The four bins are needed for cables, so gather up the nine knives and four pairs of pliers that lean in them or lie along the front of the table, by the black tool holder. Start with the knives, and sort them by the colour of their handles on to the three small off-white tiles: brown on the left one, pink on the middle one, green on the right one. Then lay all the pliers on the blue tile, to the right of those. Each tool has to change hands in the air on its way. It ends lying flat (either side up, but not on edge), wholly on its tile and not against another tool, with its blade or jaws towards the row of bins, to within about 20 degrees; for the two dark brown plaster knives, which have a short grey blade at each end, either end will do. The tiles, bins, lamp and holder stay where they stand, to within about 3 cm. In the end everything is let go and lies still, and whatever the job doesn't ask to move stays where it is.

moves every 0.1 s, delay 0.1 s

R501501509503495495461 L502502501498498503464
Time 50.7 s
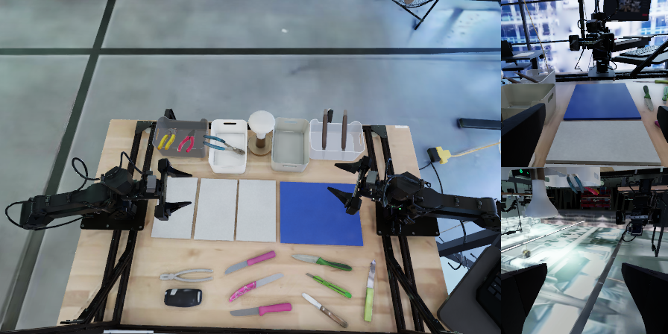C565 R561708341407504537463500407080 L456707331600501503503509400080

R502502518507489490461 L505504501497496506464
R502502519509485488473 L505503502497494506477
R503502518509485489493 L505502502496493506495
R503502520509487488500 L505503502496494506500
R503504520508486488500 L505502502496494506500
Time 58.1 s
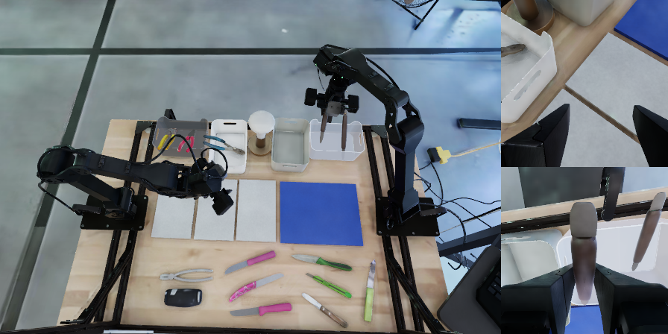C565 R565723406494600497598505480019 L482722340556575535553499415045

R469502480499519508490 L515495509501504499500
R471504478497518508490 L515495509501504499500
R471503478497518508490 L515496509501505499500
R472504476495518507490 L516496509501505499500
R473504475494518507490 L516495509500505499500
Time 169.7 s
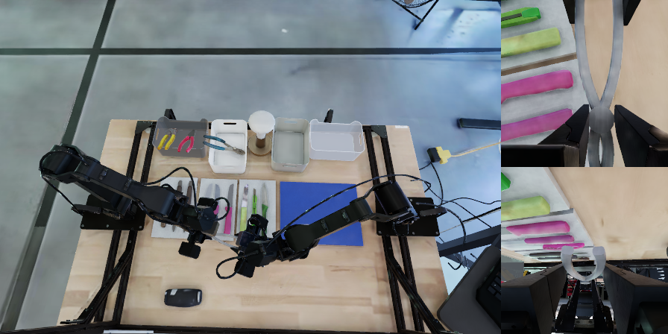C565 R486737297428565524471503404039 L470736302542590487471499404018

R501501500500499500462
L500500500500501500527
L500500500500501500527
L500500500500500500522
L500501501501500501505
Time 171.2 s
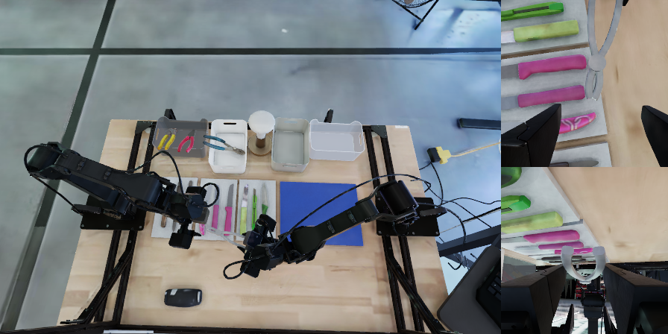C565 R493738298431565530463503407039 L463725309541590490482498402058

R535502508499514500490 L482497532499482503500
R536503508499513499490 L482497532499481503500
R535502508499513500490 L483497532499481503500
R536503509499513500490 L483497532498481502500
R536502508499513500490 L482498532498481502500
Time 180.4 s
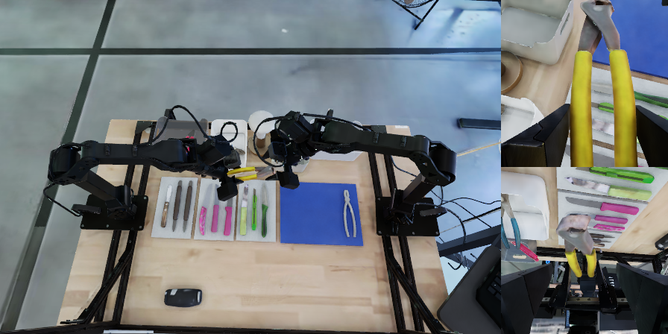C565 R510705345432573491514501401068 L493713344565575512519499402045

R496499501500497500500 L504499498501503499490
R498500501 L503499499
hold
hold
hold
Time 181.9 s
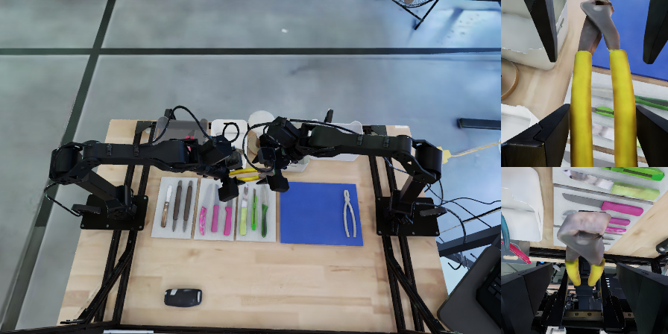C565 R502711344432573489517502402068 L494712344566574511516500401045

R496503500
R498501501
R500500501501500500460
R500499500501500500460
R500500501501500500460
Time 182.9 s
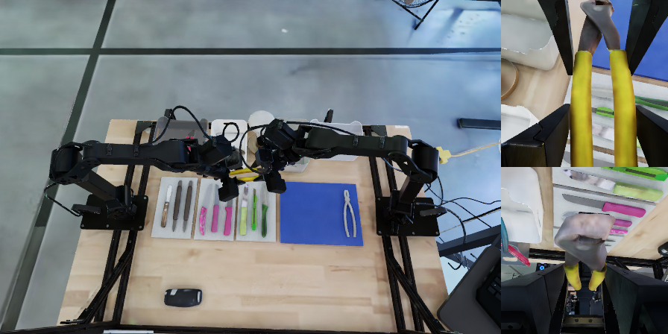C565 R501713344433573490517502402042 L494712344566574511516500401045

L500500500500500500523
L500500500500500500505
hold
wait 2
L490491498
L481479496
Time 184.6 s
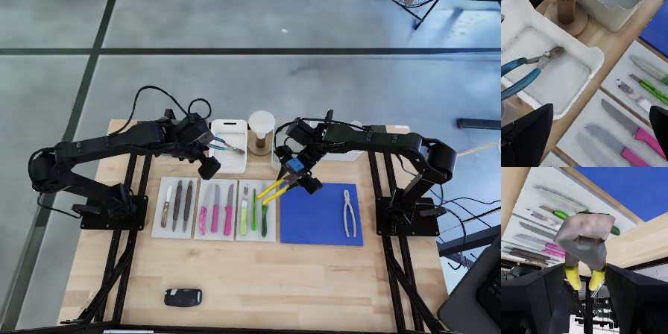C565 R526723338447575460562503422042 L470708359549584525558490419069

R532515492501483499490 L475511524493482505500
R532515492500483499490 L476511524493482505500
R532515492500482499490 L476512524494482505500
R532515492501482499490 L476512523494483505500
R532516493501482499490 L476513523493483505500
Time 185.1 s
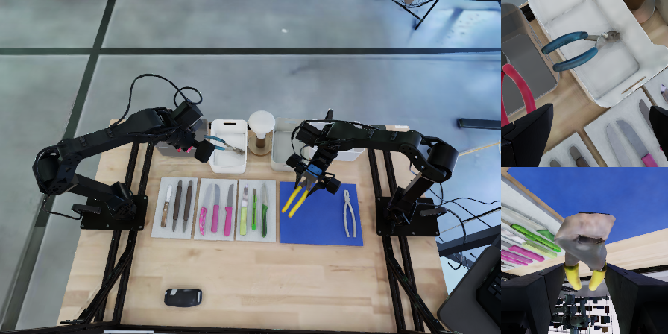C565 R542730334462576447583503444042 L458713371533590528581488443069

R532516492500482499490 L476515523493482505500
R532517492500482498490 L477516522493482505500
R532516493500483498490 L478517521494482505500
R520510496500490499490 L487511513497489503500
R517509496500491499490 L490511510497491502500
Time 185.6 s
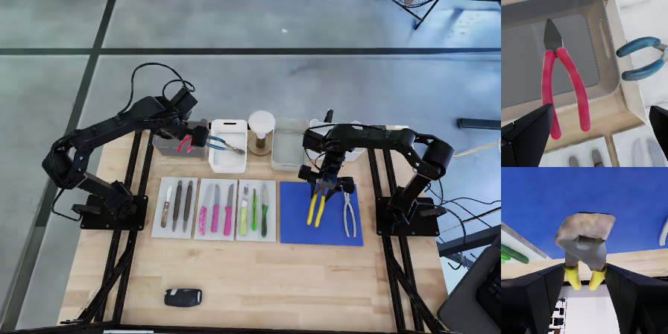C565 R557738331480576439596502471042 L447720382517595526595491471069

R518510495500490499490 L489514510496490503500
R519511495500489499490 L487515512495489503500
R512506497500494499490 L492509507497494502500
R509506498500495500490 L496508504498495501500
R509507498500494500490 L497510502498495502500
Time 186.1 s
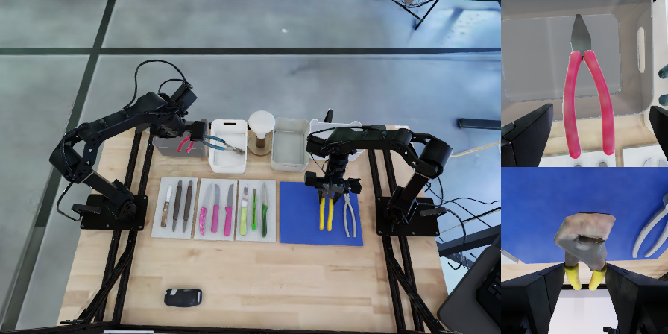C565 R564742329489577437599502484042 L443725386510597523599494485069

R509507498500494499490 L497510502498495502500
R507506498500496499490 L497508502498495501500
R506505498500497499490 L497507502499496501500
R505504499500497500490 L498507501499497501500
R505503499500497500490 L498506501499498501500
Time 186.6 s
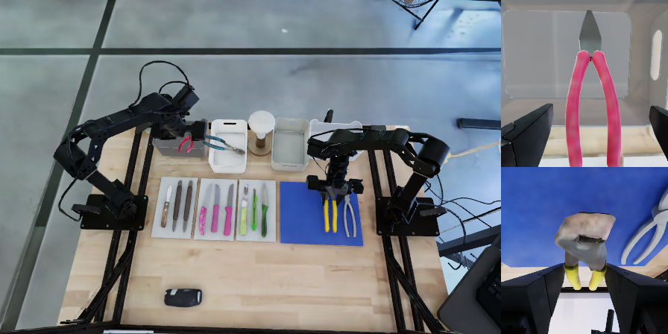C565 R568744329494577437600501492042 L442729387506598521600495493069

R505503498500497500490 L498505501499497501500
R504504498 L498506501498497501500
R503503499499498499490 L498505501
R502502499 L499502500
hold
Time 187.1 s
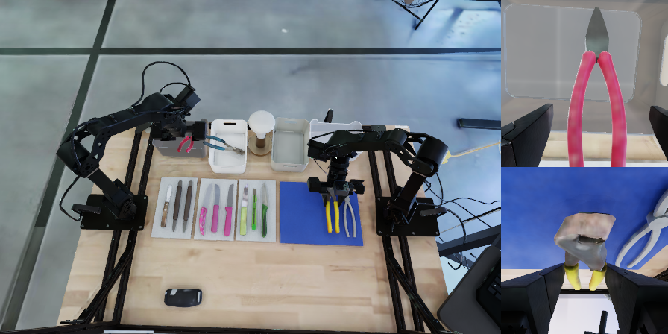C565 R569746328496577436600501496042 L441731388504598520600496497069

hold
hold
R500508500 L500511502
R500516500501500500490 L500521504500501502500
R501518500 L500523504500502502500
R500516500 L500520504
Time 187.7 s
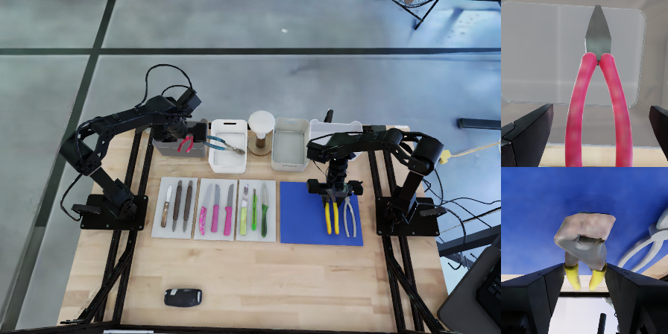C565 R569750328497577437600501497042 L441736389503598519600497496069

R501511499 L500514503
R500508500 L500510502
R500504500 L500506501
R501502499 L499503501
R501501499500500500514 L499501500500501500460
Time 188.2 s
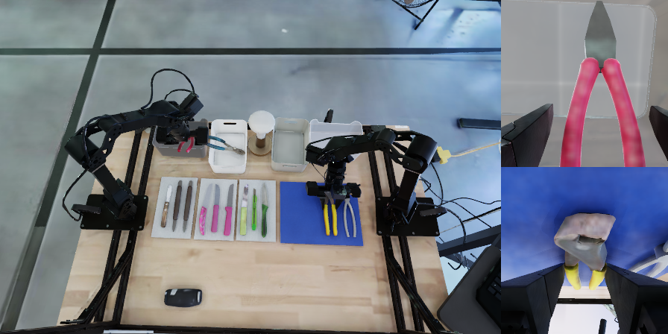C565 R569754328497577437600501497042 L441741390503598519600498495069

R501501500500500500509 L499501500500501500460
R501500500500500500507 L500500500500500500460
L500501500500500501463
L499500500500500501464
L500500500500500500464
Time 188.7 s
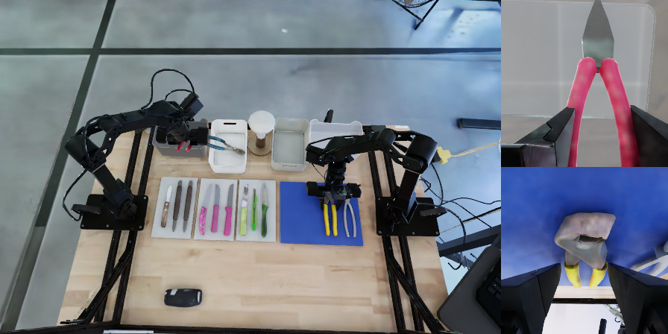C565 R569754328497577437600502497051 L441742390503598519600498494037

L500500500500500500464
R500485499499501500500 L499481496
R500470500 L499462492
R493471503500506501500 L499455491
R487479505500510501500 L498460492
R486486505500510500500 L499469494
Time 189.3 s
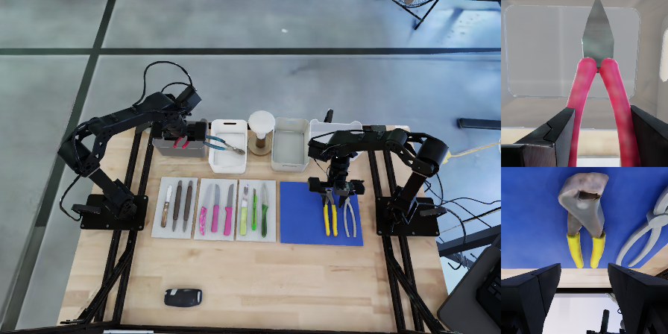C565 R568745328493577436600502492050 L441729387502598519600499494037

R482486507500511500500 L506473490502504499490
R479485509499513500500 L512475486504508498490
R475484511499515501500 L521484482505512497490
R475485510499515501500 L526495480506515496490
R474485510500514501500 L529502478506516496490
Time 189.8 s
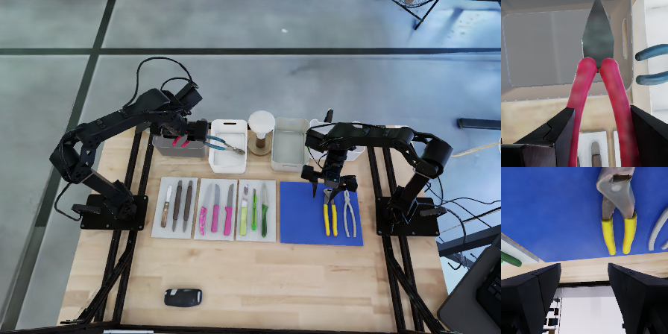C565 R558738333480576439595501470050 L447718381508597523598496482037

R474485511500514501500 L529502479507516496490
R474486511500515501500 L529502479507516496490
R474487511499515501500 L529503479507516496490
R474487511499514501500 L529504479507516496490
R473486510500514501500 L529504478507516496490
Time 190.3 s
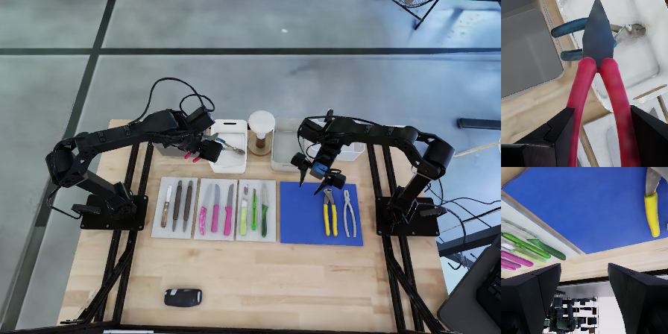C565 R546731338464576446585502447050 L461720370523593529589493455037

R474487510499515500500 L529504478507516496490
R474488511499515501500 L528504479506516496490
R474488511499514501500 L528504479506516496490
R473489511500514500500 L528505479507516496490
R473489511500515500500 L529505478507516495490
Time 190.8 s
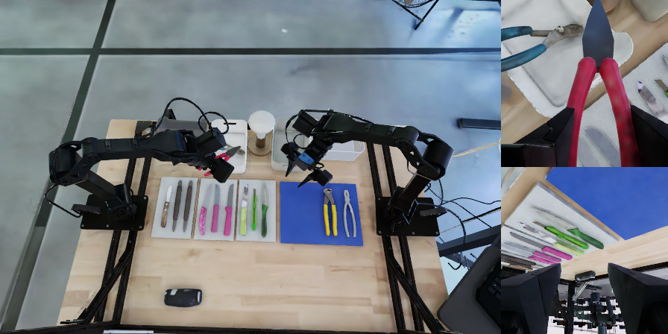C565 R532725344451575456569502427050 L475722359538588530572493431037

R473489511499515501500 L529505478507516496490
R484493506499509500500 L517503488504510498490
R486495505500507500500 L515503490504508498490
R484495506500508500500 L516503489504509497490
R483494506500509501500 L517503486504510497490
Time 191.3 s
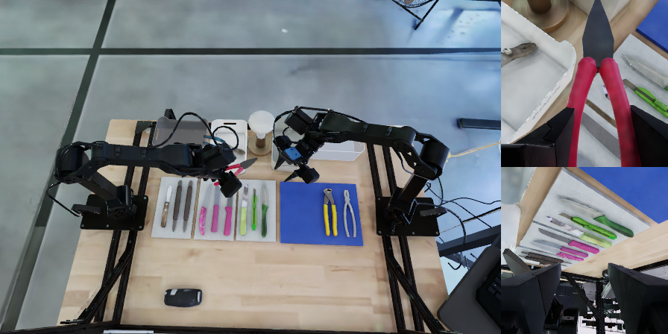C565 R522722348444575465554501416050 L486725351549583528555496417037

R490496503500505501500 L510501493503506498490
R492499503500504500500 L508501494502504499490
R491500502499504500500 L509501494502504499490
R491499503499505500500 L509501494502505499490
R492499502500504500500 L507500495502504498490
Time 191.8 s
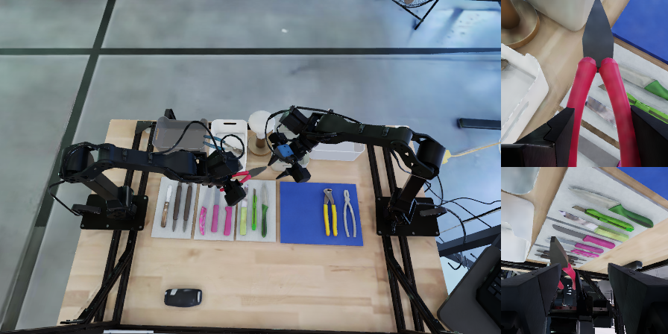C565 R517721350441575471545501411050 L491726346554580525545498411037

R494499501500503500500 L506500496502503498490
R495500501 L505500496502503499490
R495500502500502500500 L504500497
R495500502500503500500 L504500497501502500490
R496500501 L505500498501502499490
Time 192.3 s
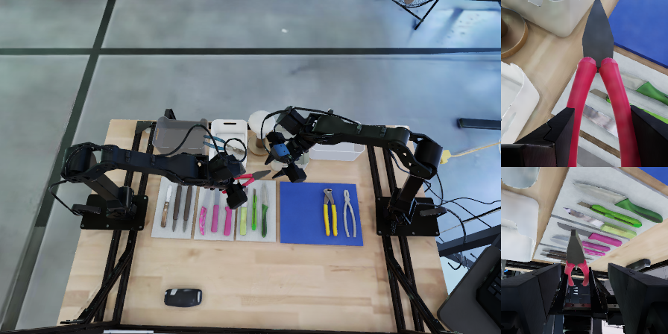C565 R514720350439575474541501409050 L493727344556579524541499409037

R497500500500502500500 L504500498
R498500501 L502499499
hold
hold
hold
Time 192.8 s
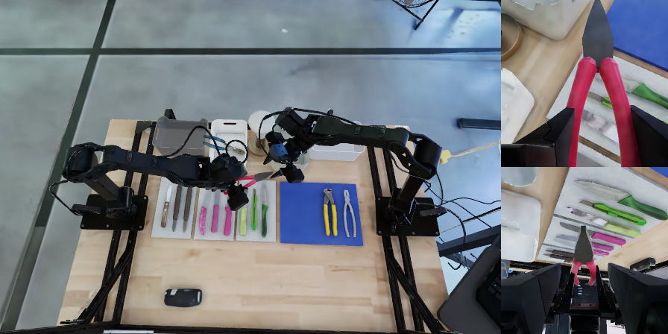C565 R513720350439575475539501408050 L495727343557578524539499408037

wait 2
R492507497
R485514495500499501500
R484517494
R486515495
R491511497
R494508498
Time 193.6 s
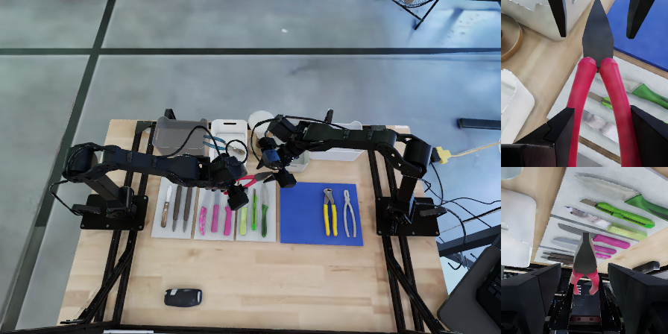C565 R507727348438575475540502408050 L495727343557578524539499408037

R497504499
R499502500
R500501500500500500460
R500501500500500500460
R500500500501500501462
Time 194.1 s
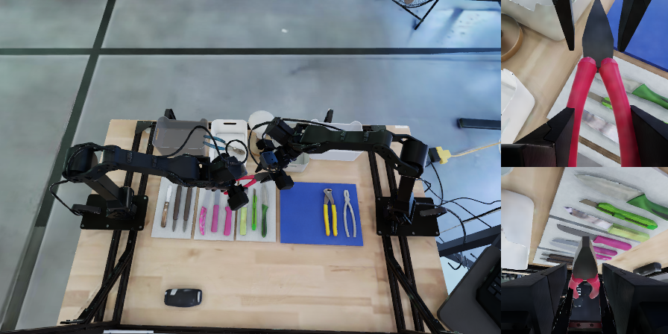C565 R506728348438575475540502408034 L495727343557578524539500408037

R500500501501501501472
R500500500500500500472
R500499500500500500472
L500500500500501500537
L500501500500501500537
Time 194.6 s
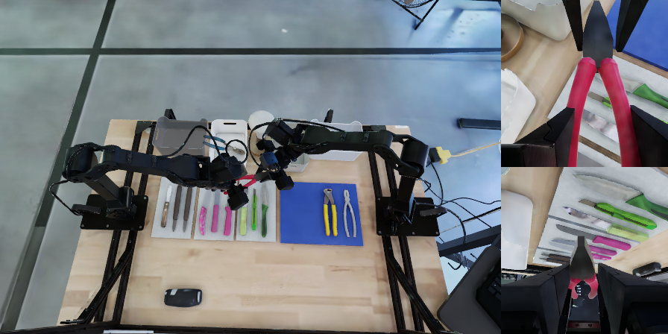C565 R506728348438574475540502408029 L495727343557578524539500408038

L500500500500501500533
L499502500500500501513
hold
hold
hold
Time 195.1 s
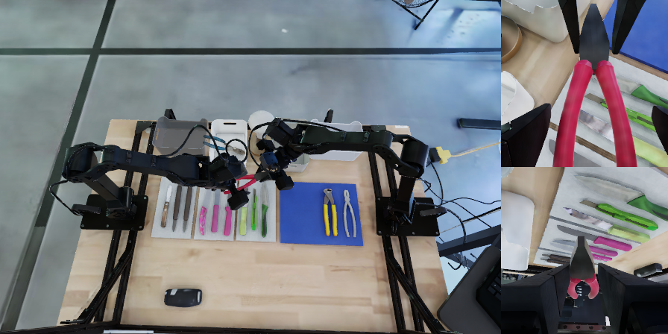C565 R506728348438575475539502408029 L495727343558578523538499408073

hold
L491491497
L484480494
R511503499501493499490 L480477498500501502496
R522506497501486499490 L481480505500502503500
R527508496502482498490 L482488517500504506500
R527509494502482498490 L485493525501506507500
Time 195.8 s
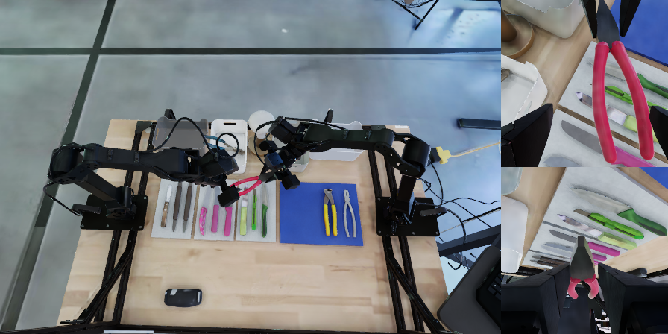C565 R512730347442576469550502413029 L487718344555580522537500407070

R527508493502482498490 L486497529501507508500
R527508493502482499490 L486498529500507508500
R527509494502482499490 L487500529499507509500
R527509493502482499490 L487501530500507509500
R527510493502482498490 L487502530500507508500
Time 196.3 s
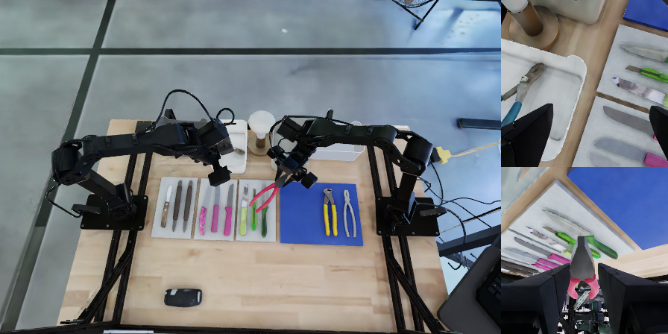C565 R525733344456578455575504434029 L481717359546587516526504403069

R526510493502482498490 L487503531500506508500
R526510493501482498490 L487505531500506509500
R527510493502482498490 L487506530500507509500
R528511493502483498490 L488508529500507509500
R527511493502483498490 L488509529500506508500
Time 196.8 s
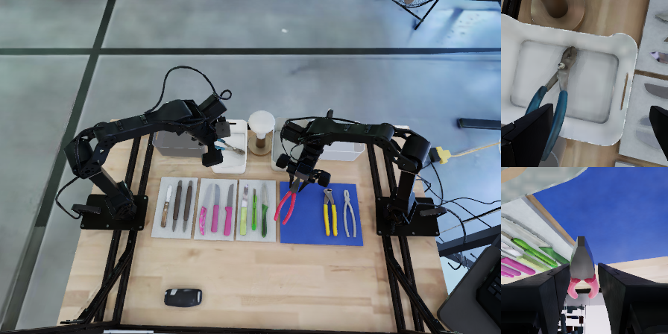C565 R538738340473580446592503460029 L474719374534593511514506401069

R517507496500489498490 L493507517500504505500
R513506497501490499490 L495508514500504504500
R515507496501490499490 L495510514500504505500
R516508496501489499490 L493512517500504506500
R510505498500494499490 L497506510500502503500
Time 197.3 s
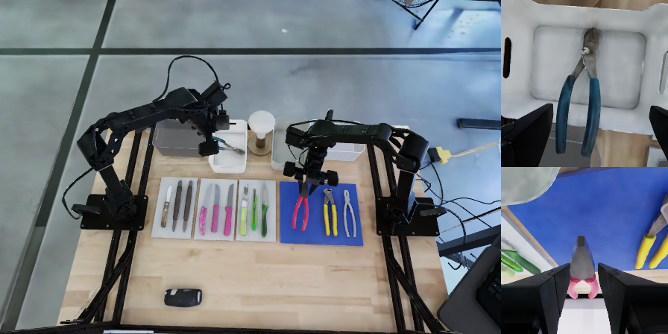C565 R547742338486581444598503480029 L471723383526596508505507400069

R507504498500495499490 L498507505500502502500
R507505498501495499490 L499509504500502502500
R507506498501494499490 L498510503499502503500
R506505499500495499490 L498508503500502503500
R505504499500496500490 L499506503
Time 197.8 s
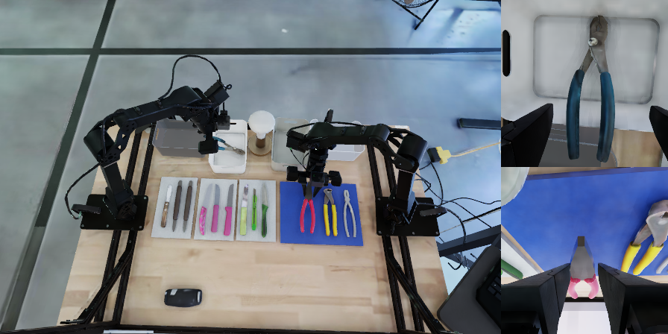C565 R551744337493582443599502490029 L470727386522597506502506400069

R504503499 L499505502
R504503499500498499490 L499505501499501501500
R504503499500497499490 L499505502499501502500
R504503499500496499490 L500505502
R503502499 L500503502
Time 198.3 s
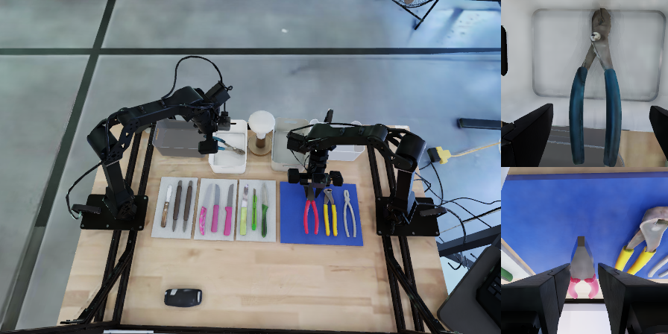C565 R553745337496582443600502495029 L469730387520598506500506400069

L499502501
hold
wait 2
R500508500 L502511500
R499516500 L504520502
R500519500 L505523502
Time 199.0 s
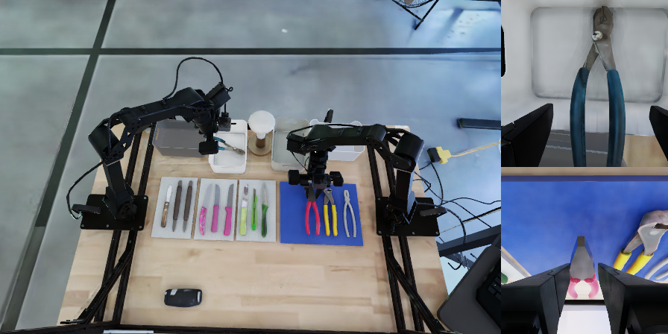C565 R553748336497582443600501496029 L470733387520598506500506400069

R500516500 L504520502
R501511499 L503514501
R500508499 L502510500
R500505500 L501505500
R500503500 L500503500
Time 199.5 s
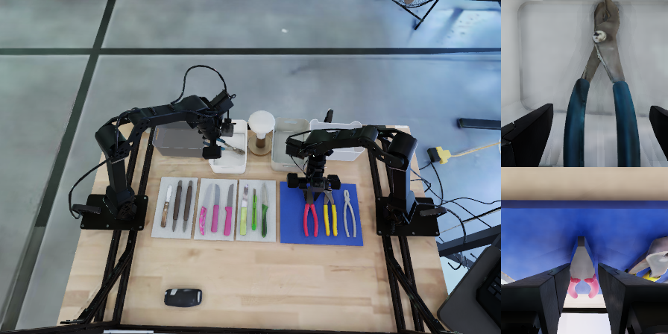C565 R553754336497582443600501496029 L471741388520598506499506400069

R501501500500500500514 L500501500500500501460
R500500500500500500509 L500500500500500501460
R500500499500500499507 L501499501500500500460
L500500500500500500460
L500499500500500500460
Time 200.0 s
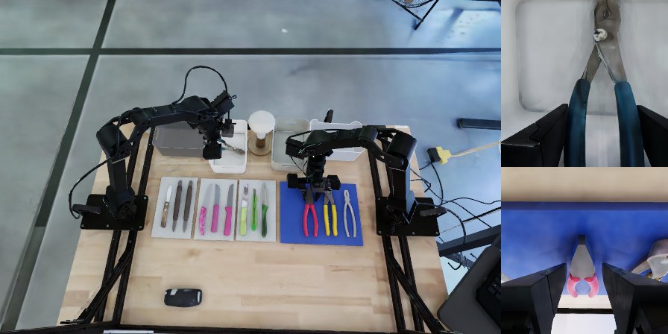C565 R553754336497582443600501497038 L471741388519598506499506400048

L500500499500500500460
R501491500 L497481499
R501481500 L492461499
R499478501500501501511 L492454500
R498482501499502501511 L492459499
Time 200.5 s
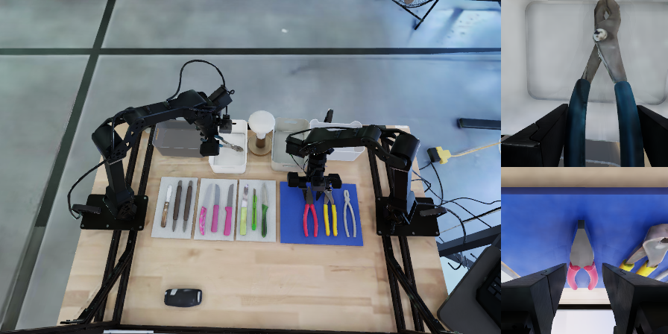C565 R553750336497582443600501497040 L469732388518598505500506400048

R498487500499502500507 L494469499
R494487501499504500500 L500473493501497498490
R491485503498505501500 L506475487501493496490
R488485504498506501500 L515484479502489493490
R488486504498506501500 L520493475502487492490
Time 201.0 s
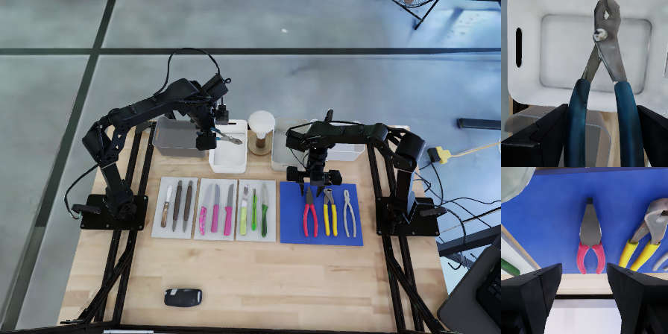C565 R550742337493581441600502490048 L469718384521597508506507400048

R487486504498506501500 L522501472503487492490
R487486504498506501500 L521502472503486492490
R487487504498506500500 L522503472502486492490
R486487504498506501500 L522503473502486492490
R486488504498506501500 L522504473502486492490
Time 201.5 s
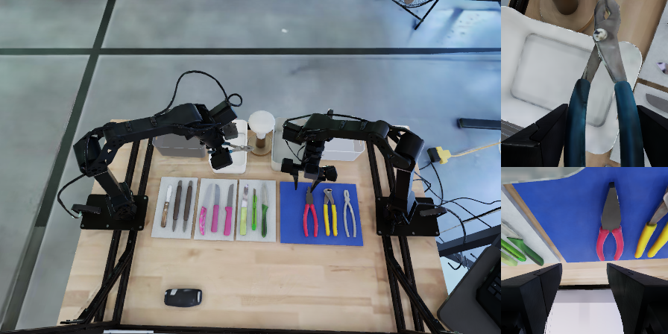C565 R544736339486579440598502480048 L479719370529594519530510405048

R486488504498506501500 L521504472503486492490
R485488504498506501500 L521504473503486492490
R485489504498506500500 L521503473502486492490
R485489504498506500500 L521505473502486493490
R485488504498506501500 L521505472502487493490
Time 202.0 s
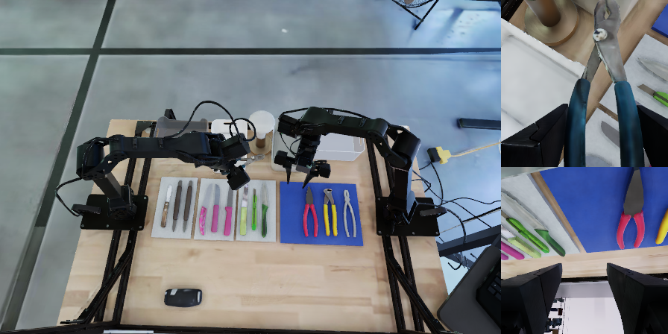C565 R536730342479577440595502470048 L490722356534588532553510416048

R485489504498506501500 L522504473503487492490
R485490504498506501500 L522504473502486492490
R485490504498506501500 L521504473502486492490
R484489503498506501500 L521504472502486492490
R490494502499503500500 L513502484501491495490
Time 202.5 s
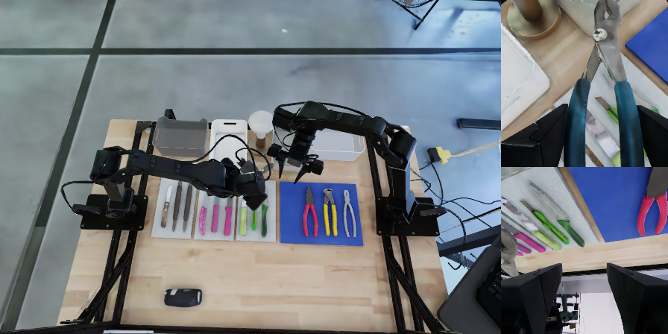C565 R529725344472574440592503460048 L500726342535582545572507431048

R491495501499503500500 L511502486501493496490
R491495501499503500500 L512503486502492496490
R490494502499504500500 L513503483502492495490
R494497501 L508500491501495497490
R495499500499502501500 L506500493501496498490
